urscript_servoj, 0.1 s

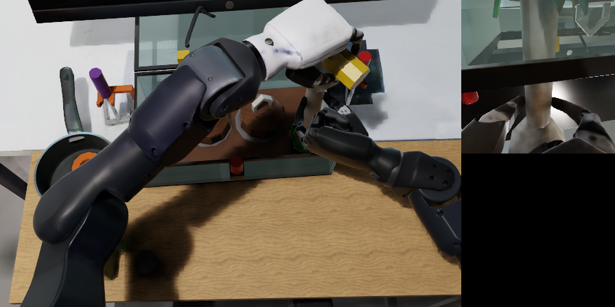R joints -38 -34 32 17 -135 6 -46, 558 -125 159, 97 24 4, -24 97 4, 26, tips 16 94 171, 16 137 186, 0 93 117, -19 97 120, -36 103 117. L joints -76 13 -40 25 31 -5 -28, 542 -146 281, 10 -52 -85, 55 -68 49, 37, tips -4 91 164, -3 147 176, 10 97 112, 24 100 112, 41 104 109. Camera 148 -4 874, 40 2 -91, -2 -100 -4
servoj([-0.6621, -0.6021, 0.5587, 0.2937, -2.3603, 0.1004, -0.8055]) # right
rq_move(186) # right
set_thumb([0.016, 0.094, 0.171]) # right
set_index([0.016, 0.137, 0.186]) # right
set_middle([0.000, 0.093, 0.117]) # right
set_ring([-0.019, 0.097, 0.120]) # right
set_little([-0.036, 0.103, 0.117]) # right
servoj([-1.3214, 0.2210, -0.7007, 0.4361, 0.5489, -0.0857, -0.4806]) # left
rq_move(157) # left
set_thumb([-0.004, 0.091, 0.164]) # left
set_index([-0.003, 0.147, 0.176]) # left
set_middle([0.010, 0.097, 0.112]) # left
set_ring([0.024, 0.100, 0.112]) # left
set_little([0.041, 0.104, 0.109]) # left

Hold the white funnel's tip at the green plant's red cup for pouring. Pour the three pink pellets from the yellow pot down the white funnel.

rq_move(255) # right
servoj([-1.3569, 0.2333, -0.7631, 0.3695, 0.6478, -0.0492, -0.5074]) # left
rq_move(255) # left
